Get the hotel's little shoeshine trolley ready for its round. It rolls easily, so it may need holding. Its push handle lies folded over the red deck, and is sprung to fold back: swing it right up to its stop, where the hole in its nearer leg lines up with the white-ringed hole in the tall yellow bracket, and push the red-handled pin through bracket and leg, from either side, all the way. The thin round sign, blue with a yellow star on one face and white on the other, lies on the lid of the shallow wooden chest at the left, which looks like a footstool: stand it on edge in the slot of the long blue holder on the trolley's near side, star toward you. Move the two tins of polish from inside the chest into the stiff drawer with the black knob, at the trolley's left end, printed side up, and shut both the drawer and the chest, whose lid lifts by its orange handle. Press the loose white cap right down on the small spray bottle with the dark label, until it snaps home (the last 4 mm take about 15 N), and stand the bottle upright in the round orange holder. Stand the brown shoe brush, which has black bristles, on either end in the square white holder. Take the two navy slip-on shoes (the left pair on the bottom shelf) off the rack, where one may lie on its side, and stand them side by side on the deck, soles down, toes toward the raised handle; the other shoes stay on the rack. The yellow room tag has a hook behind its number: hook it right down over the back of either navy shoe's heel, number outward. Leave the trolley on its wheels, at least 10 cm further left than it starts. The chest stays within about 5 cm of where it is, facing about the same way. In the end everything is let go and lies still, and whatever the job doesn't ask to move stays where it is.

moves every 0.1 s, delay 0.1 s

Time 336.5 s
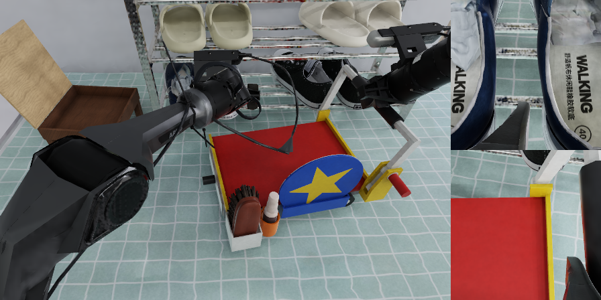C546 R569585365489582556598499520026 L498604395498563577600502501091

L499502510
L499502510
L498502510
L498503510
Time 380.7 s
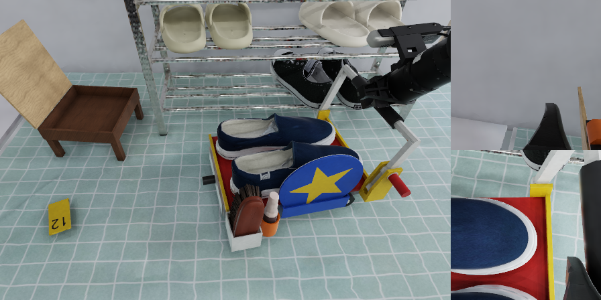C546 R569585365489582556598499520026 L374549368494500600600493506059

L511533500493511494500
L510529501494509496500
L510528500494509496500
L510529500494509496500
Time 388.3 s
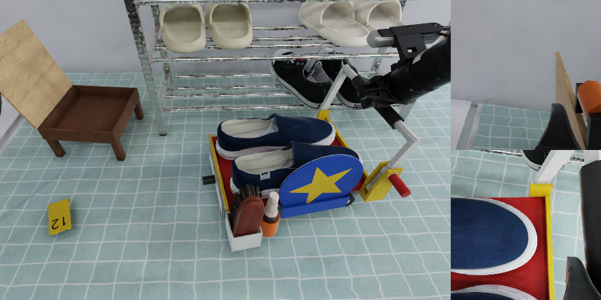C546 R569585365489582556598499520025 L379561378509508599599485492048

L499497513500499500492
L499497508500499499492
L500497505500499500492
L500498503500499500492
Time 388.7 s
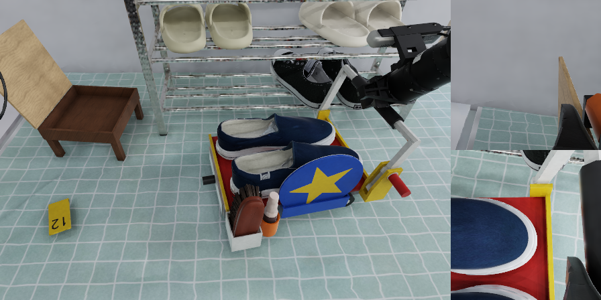C546 R569585365489582556598499520025 L378561380508508599599485493037

L500498503500499500492
L500498503500499500492
L500498502500499501492
L500497502501500501492
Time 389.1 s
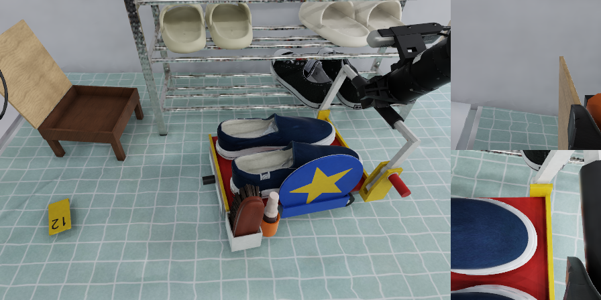C546 R569585365489582556598499520025 L378561380508508599599485493025

L500497502501500500492
L500497502501500500492
L500497502501500500492
L499497502500499500493
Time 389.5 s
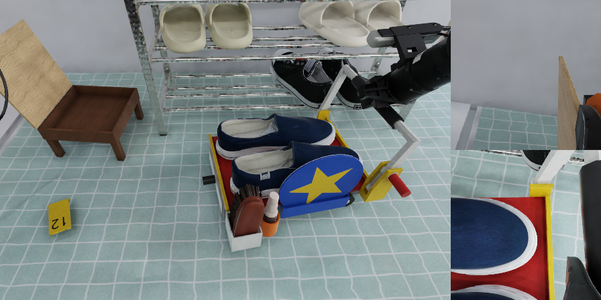C546 R569585365489582556598499520025 L379561380508508599599484493018

L499497502500499500495
L499497502501499500495
L514496501501500508506
L529494499502500515500
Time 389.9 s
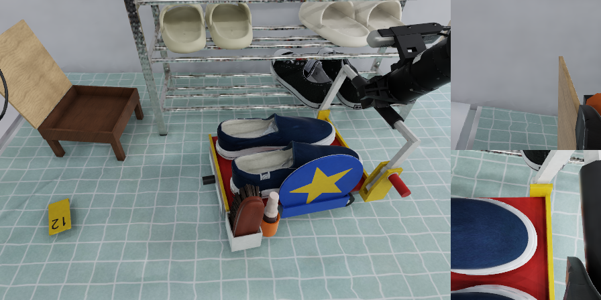C546 R569585365489582556598499520025 L379561380508508599599486493018

L529494499502500515500
L534496499502501517500
L539498499502501519500
L533499499502501516500
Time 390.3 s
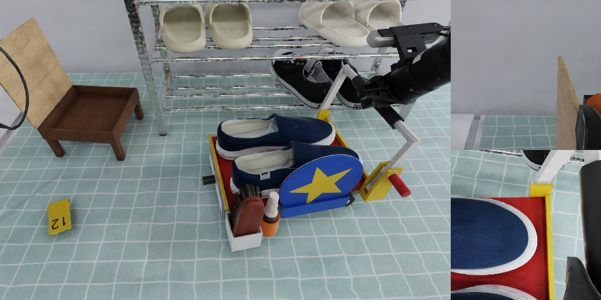C546 R569585365489582556598499520025 L389560379508508599600504492018

L536502499502501517500
L538504498502501519500
L531504498501501515500
L533507498501501517500
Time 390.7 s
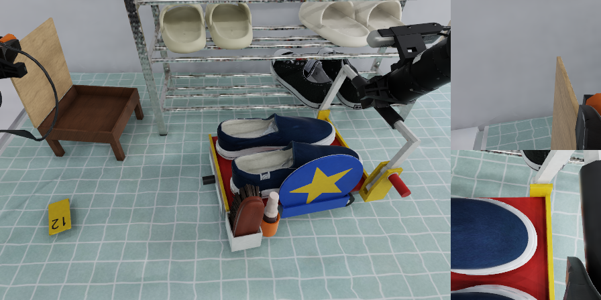C546 R569585365489582556598499520025 L402561379508508599596525490018

L536509498502501518500
L540513497502501522500
L540516497502501523500
L537518497502500522500
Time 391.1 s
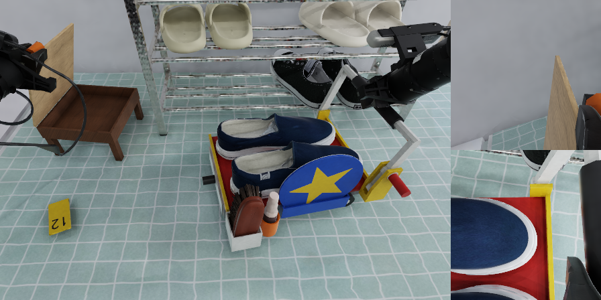C546 R569585365489582556598499520025 L413566378509508599589543489018

L536519497503500522500
L534522497503501522500
L533524497503501523500
L533527498503502523500
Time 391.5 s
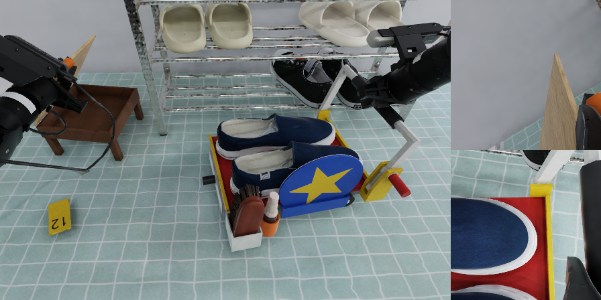C546 R569585365489582556598499520025 L424575377507508599574567489018

L534530499502502524500
L525521499502502517500
L523523499501502517500
L524528499501503518500
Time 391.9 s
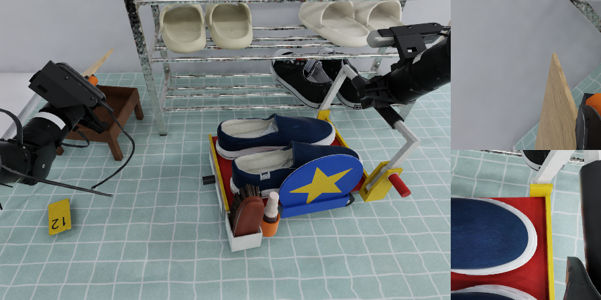C546 R569585365489582556598499520025 L430582376506509599560579489018

L522524499501503516500
L521529499501503518500
L521533499501503519500
L518527499500503516500
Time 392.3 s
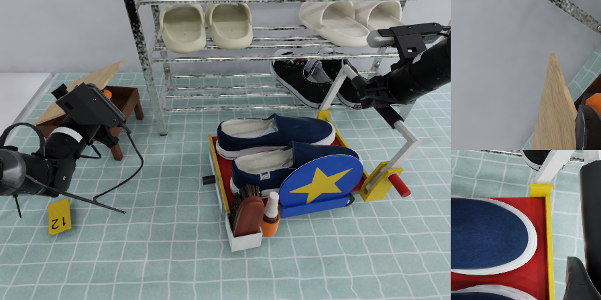C546 R569585365489582556598499520025 L435592376506510599544589488018

L516527499500504516500
L515526499500504515500
L514524499500504513500
L513522499500503511500
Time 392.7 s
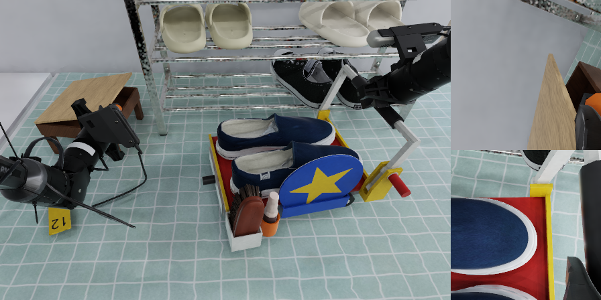C546 R569585365489582556598499520025 L437600376506511599528595488019

L512520499500503510500
L512517499500503508500
L511515499499503507500
L511513499499503505500
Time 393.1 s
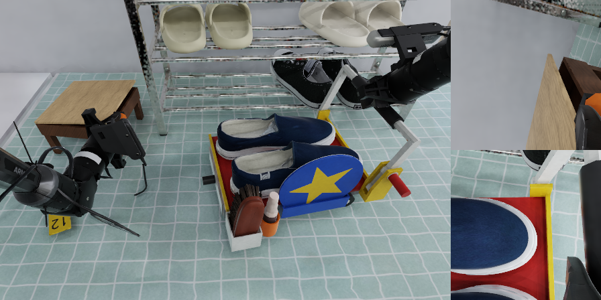C546 R569585365489582556598499520025 L438605376505511599519597488019

L510513499499503505500
L511513498499504505500
L510510498499503504500
L510510499499503504500
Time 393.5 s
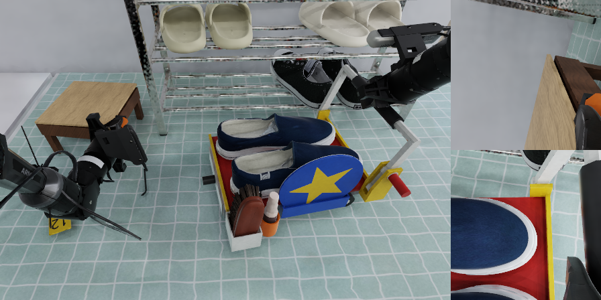C546 R569585365489582556598499520025 L438608376505511599514598488019

L510511499498503504500
L510510499498503504500
L510508499498503503500
L510506499498503502500
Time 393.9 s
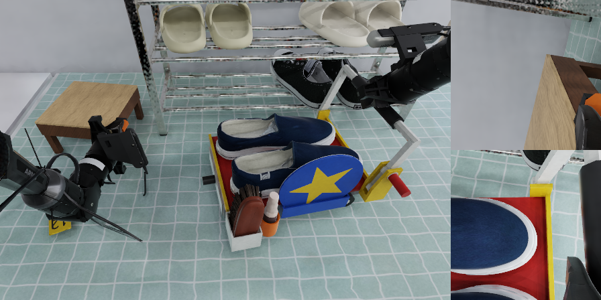C546 R569585365489582556598499520025 L438609376505511599511599488019

L510506499498503501500
L510506499498503501522
L510506499498503501522
L508504499499503501512
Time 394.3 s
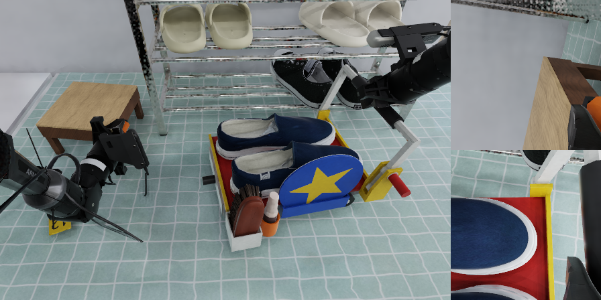C546 R569585365489582556598499520025 L439610376506512599511599487039

L507503499
L506503499
L505503499
L505502499
